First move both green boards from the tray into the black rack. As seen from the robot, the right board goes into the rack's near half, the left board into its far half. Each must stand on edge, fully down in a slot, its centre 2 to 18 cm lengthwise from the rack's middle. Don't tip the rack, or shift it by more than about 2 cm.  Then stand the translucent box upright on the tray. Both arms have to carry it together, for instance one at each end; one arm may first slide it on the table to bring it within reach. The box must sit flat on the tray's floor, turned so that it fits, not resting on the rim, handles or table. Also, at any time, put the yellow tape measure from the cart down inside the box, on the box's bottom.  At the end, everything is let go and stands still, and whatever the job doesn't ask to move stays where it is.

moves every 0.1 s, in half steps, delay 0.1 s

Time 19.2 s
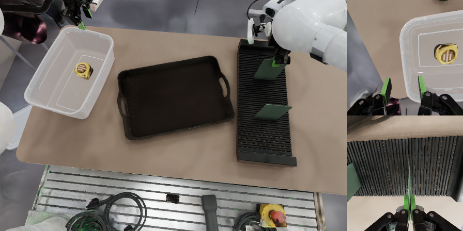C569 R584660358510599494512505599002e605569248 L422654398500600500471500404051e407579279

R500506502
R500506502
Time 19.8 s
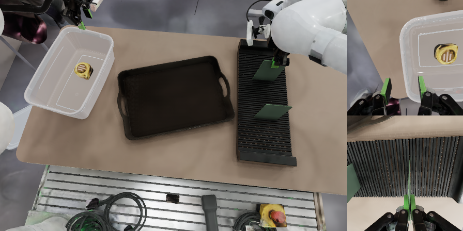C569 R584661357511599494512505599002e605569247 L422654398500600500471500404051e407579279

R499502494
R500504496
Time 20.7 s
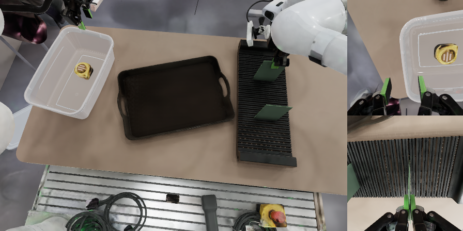C569 R584662357510599494512505599002e605569248 L422654398500600500471500404051e407579279

hold
hold
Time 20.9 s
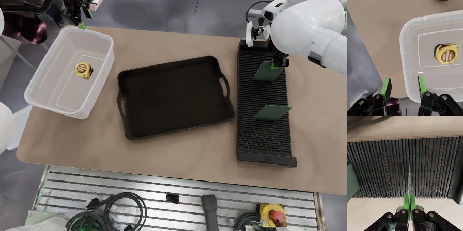C569 R584662357510599494512505599002e605569248 L422654398500600500471500404051e407579279

hold
R500504502
R500506502
R500504502500500500540 L498516500
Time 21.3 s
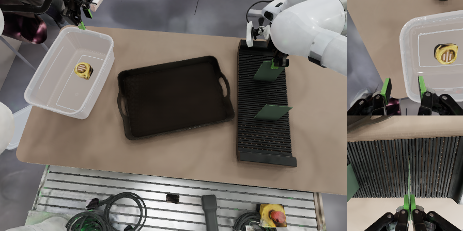C569 R584662357511599494512505599002e605569248 L422654398500600500471500404051e407579279

R500504500500500500540 L496534500
R500502500500500500538 L496554502
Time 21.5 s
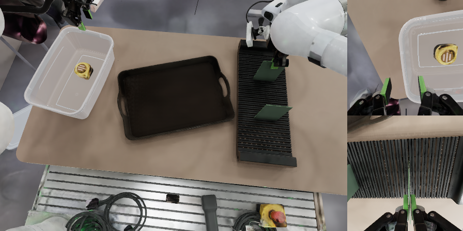C569 R584663357511599494512505599008e605569248 L421656398500600499471499404051e407579279

R500496498500500500529 L499560504
R500474498500500500521 L502554504
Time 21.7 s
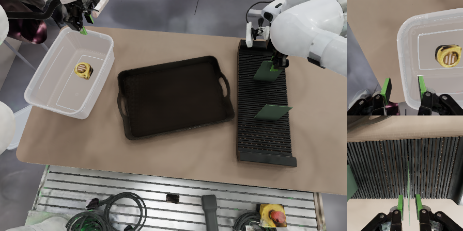C569 R584663358511599494512504599025e605569248 L421662398500600499471499404051e407579279

R500454498498500500512 L502544504
R473430491500496502500 L502522504500502500460
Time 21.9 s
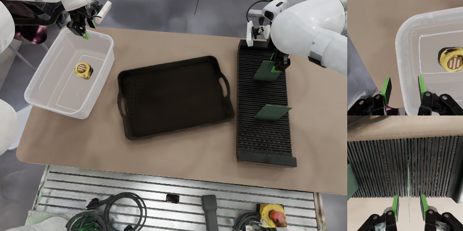C569 R584660358511599495512504599040e605568247 L421667398500600499471499404051e407580280

R449422482500494504500 L502508504500502498460
R405452467502490504500 L502498504502500498460
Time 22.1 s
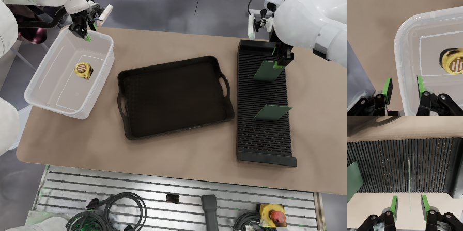C569 R581653357510599495510504599042e603567245 L421669398500600499470499404042e407581280

R382484460501488506500 L500500502500500498464
R366510458503486508500 L500502500500500500474
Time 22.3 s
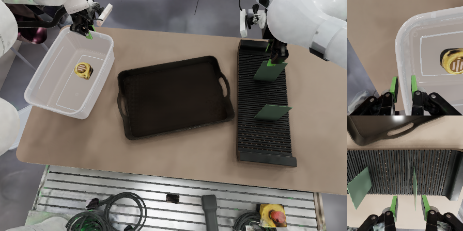C569 R570648353509600496506503600042e600565243 L421669398500600500470500404022e407581280

R372504461505486507500 L502502500500500500484
R374498461505488507500 L486502500500490500490
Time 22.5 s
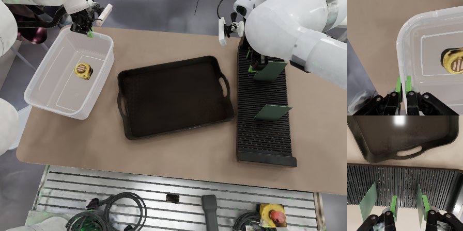C569 R556649349507600498501502600042e598564241 L421669398500600499470500404010e407581280

R370500460503488508500 L472502499500480500490
R372502461503486508500e465498494 L451502492500468500490
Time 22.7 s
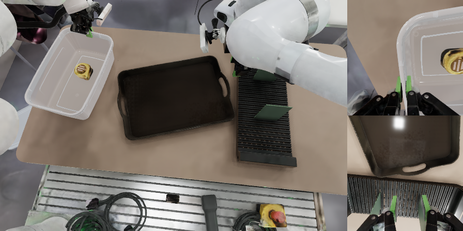C569 R543649345504600500496500600042e595563240 L419669398500600499475499403010e407580280

R373502463503486508500e466502498 L444502487500462500490
R370500462505488507500 L441502481502458500490
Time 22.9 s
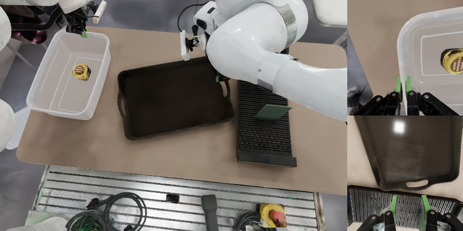C569 R529649341502600501490499600042e592563240 L414669397500600499487499401010e405579280

R373498463505488507500 L441502481502458500490
R373500467503486508500 L442502475502460500490
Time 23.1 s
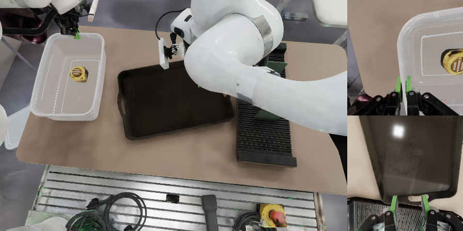C569 R515649337499600503486497599042e588564240 L408669395500600499503499400010e404577278

R371502466503486508500 L442502471500460500490
R371500466503488508505 L443502465500460500490
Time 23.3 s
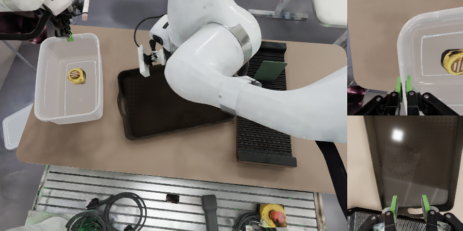C569 R502649333496600504480495598042e585565242 L401669393500600499518499402010e402575276

R373498465505488507505 L443502461500460500490
R371500466505486505505 L453502465502466500490
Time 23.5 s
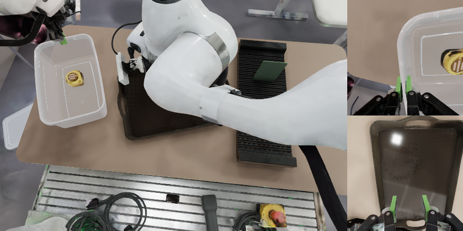C569 R489649329493600505476493597045e581568245 L395669389500600499532499405010e401573273

R369502466505486505500 L464502470502472500490
R369500466503488508500 L486502486502486500490
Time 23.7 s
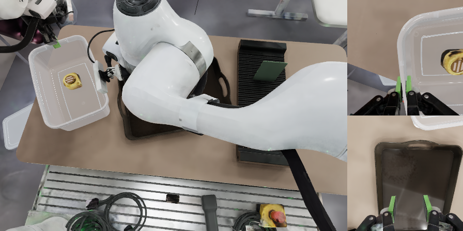C569 R475649325490599507471491595047e576571247 L390669385500600499543499410010e400570270

R373498465503488508500 L498502496
R375498467503486506500
